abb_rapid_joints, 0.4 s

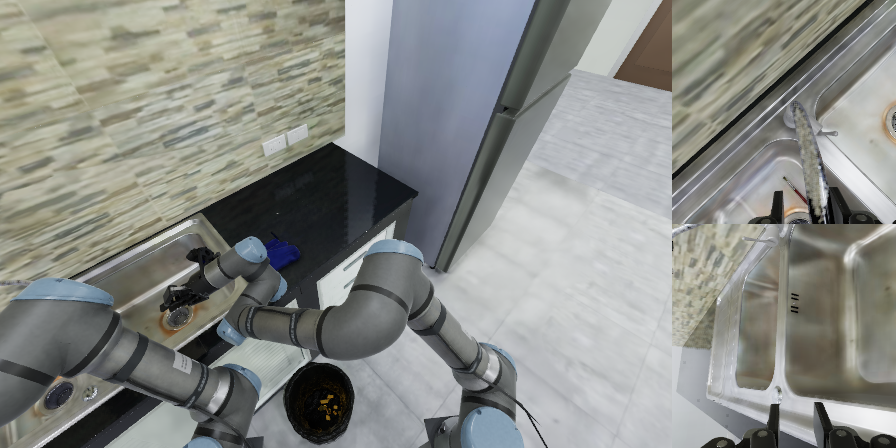R joints -28 -134 -78 -3 127 54, 374 468 121, -23 86 -45, 33 -36 -87, 26. L joints -15 -118 -55 -92 71 78, 400 933 230, 34 -2 -94, -6 -100 0, 34. Camera -53 5 872, 68 -3 -73, -8 -100 -3
T_ROB_R: MoveAbsJ [-27.9,-133.6,-78.4,-2.5,127.4,53.9], vmax, fine, tool0;
T_ROB_R: g_MoveTo 26.4;
T_ROB_L: MoveAbsJ [-15.0,-118.4,-55.3,-92.3,70.8,77.6], vmax, fine, tool0;
T_ROB_L: g_MoveTo 34.5;

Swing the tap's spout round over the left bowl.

T_ROB_R: g_MoveTo 26.2;
T_ROB_L: MoveAbsJ [-14.1,-118.2,-51.4,-96.5,70.7,78.1], vmax, fine, tool0;
